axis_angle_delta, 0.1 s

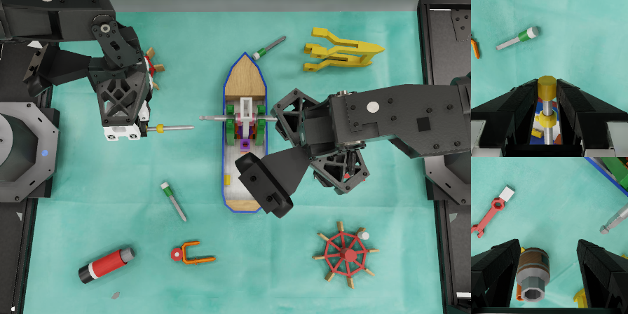R -21 -110 167, 8 -2 -100, 78 63 5, 43. L 21 169 148, -39 2 -92, 92 7 -39, 13. Camera -133 2 687, 19 1 -98, 1 -100 -1

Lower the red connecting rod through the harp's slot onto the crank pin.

right position: -1.2 -2.3 -0.3; rotation: 0.04 0.10 -0.99 10.2; gripper: 4.4
left position: 0.0 0.0 0.0; rotation: 0.78 0.24 0.57 0.1; gripper: 0.0
